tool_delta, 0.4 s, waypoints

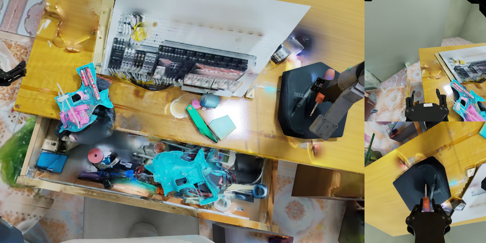R 470 766 269, 10 99 14, -83 1 56, 27. L -326 726 306, 21 57 79, 96 1 -27, 70. Camera 966, 12 97 23, 99 -12 0

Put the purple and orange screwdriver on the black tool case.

R503501517500500500473
